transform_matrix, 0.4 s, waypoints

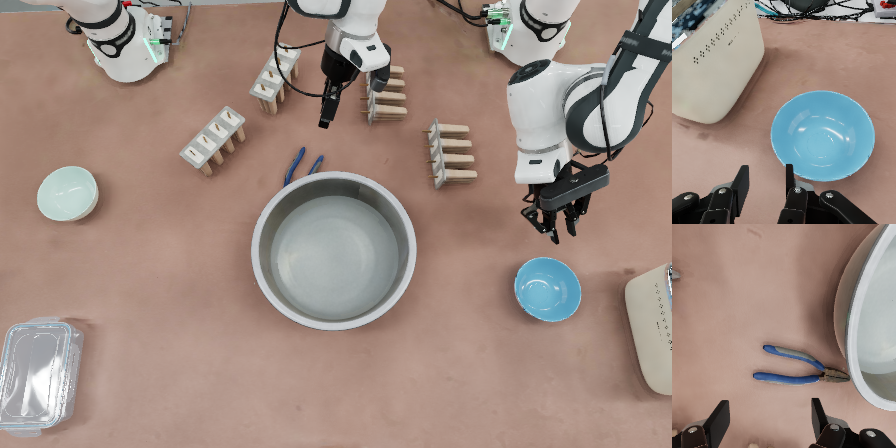R 271 -7 152, 29 -28 -91, 94 -10 33, 71. L 553 471 129, 60 36 -71, 36 -92 -16, 34. Camera 830 29 1042, -32 -2 -95, 2 100 -3
right matrix: 0.181 0.939 0.294 0.271 0.955 -0.096 -0.282 -0.007 -0.237 0.332 -0.913 0.152; gripper: 0.071
left matrix: 0.711 0.362 0.603 0.553 0.162 -0.919 0.360 0.471 0.684 -0.158 -0.712 0.129; gripper: 0.034

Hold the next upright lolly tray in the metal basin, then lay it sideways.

right matrix: -0.531 0.841 0.103 0.229 0.791 0.536 -0.295 -0.003 -0.303 -0.075 -0.950 0.151
left matrix: 0.555 0.428 0.713 0.592 0.413 -0.886 0.210 0.499 0.722 0.178 -0.669 0.100; gripper: 0.035
